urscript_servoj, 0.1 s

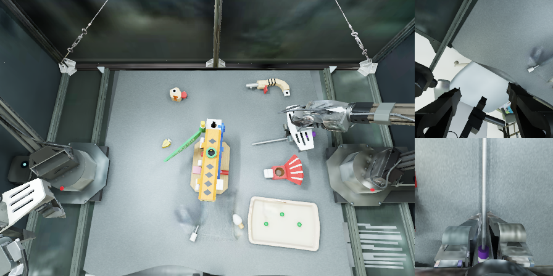R joints -32 -2 48 0 46 140, 129 -250 20, 0 -4 -100, 98 17 -1, 5. L joints -56 -39 18 0 92 -2, -158 356 315, -25 -18 -95, 58 -81 0, 56. Camera -146 29 828, 32 1 -95, 1 -100 0
servoj([-0.5559, -0.0281, 0.8368, -0.0086, 0.8009, 2.4433]) # right
rq_move(233) # right
servoj([-0.9799, -0.6748, 0.3211, 0.0084, 1.6083, -0.0399]) # left
rq_move(19) # left

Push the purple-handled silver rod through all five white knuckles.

servoj([-0.5581, -0.0789, 0.8082, -0.0067, 0.8684, 2.4422]) # right
rq_move(255) # right
rq_move(16) # left
